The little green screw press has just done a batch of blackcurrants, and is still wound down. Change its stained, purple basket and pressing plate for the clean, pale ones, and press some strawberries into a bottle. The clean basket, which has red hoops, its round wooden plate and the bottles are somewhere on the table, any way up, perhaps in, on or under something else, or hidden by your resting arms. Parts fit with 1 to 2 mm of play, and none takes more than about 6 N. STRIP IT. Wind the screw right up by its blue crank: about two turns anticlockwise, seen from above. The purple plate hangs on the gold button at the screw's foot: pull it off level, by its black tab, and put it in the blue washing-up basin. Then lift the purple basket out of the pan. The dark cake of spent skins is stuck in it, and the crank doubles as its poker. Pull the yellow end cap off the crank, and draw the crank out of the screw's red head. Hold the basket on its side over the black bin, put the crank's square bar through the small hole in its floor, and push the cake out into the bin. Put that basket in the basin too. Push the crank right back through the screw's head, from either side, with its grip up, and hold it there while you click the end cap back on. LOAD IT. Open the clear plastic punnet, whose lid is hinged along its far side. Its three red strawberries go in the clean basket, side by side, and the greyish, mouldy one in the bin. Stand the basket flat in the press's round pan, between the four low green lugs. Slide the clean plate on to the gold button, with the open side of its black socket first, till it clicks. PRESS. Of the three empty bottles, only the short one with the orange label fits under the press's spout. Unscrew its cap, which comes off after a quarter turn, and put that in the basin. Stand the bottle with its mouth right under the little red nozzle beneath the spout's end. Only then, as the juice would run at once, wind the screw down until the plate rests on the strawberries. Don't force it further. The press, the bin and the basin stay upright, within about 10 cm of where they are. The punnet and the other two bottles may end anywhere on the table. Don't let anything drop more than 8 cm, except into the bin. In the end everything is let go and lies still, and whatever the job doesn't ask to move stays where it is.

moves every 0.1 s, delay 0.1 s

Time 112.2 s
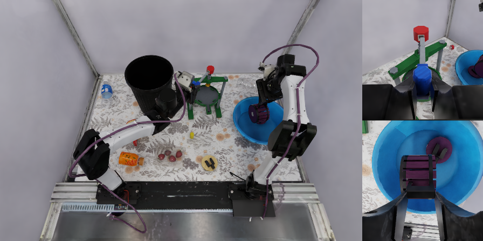C559 R596690393495593536598497520042 L519660392560493580580499440016

R489538495486502501490
R492533494487502501490
R493531492489502501490
R495526490491502501490
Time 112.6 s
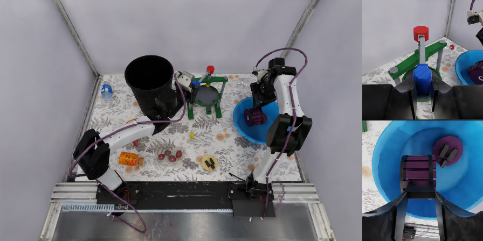C559 R594699394495596529598500519042 L519660392560493580580499440016

R497524490492502500490
R498518490493501500490
R498517491493501500490
R499516490493501500490
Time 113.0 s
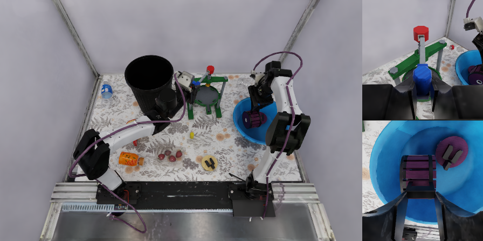C559 R594703394495596528598500518042 L519660392560493580580499440016

R499518489493501500490
R499519488493501501490
R498519488493501501490
R498517489493501500490
